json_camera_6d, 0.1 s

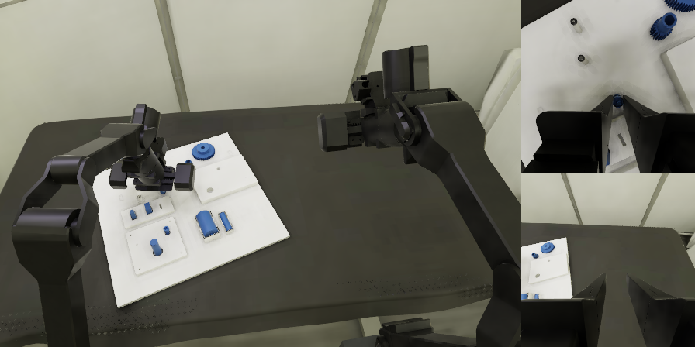R 180 -84 657, -11 -13 99, 99 -11 10, 24. L -243 36 881, 1 41 91, 100 3 -3, 10. Camera 707, 0 -66 -75
{"right": {"position": [0.180, -0.084, 0.657], "rotation": [-0.097, -0.985, -0.140, 0.989, -0.111, 0.096], "gripper": 0.024}, "left": {"position": [-0.243, 0.036, 0.881], "rotation": [0.039, -0.913, 0.407, 0.999, 0.031, -0.027], "gripper": 0.010}}

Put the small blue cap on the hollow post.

{"right": {"position": [0.180, -0.083, 0.657], "rotation": [-0.096, -0.985, -0.140, 0.989, -0.110, 0.095], "gripper": 0.024}, "left": {"position": [-0.243, 0.028, 0.873], "rotation": [0.039, -0.914, 0.405, 0.999, 0.031, -0.027], "gripper": 0.007}}
